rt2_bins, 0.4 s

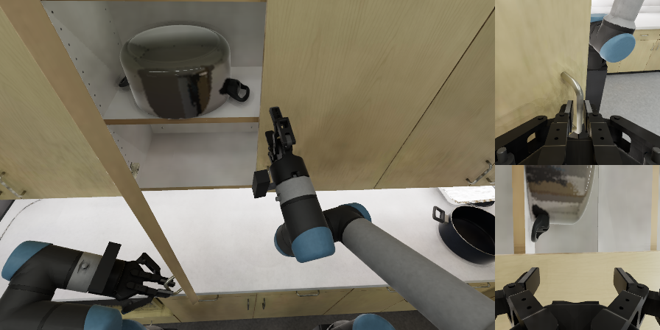R 387 -54 717, 94 21 27, -27 -1 96, 85. L 114 200 440, -6 -86 -50, -100 7 0, 14. Camera -61 19 1074, 67 -3 -75, -2 -100 2

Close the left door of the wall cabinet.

0 128 109 130 128 128 126 0 131 123 128 123 127 128 215
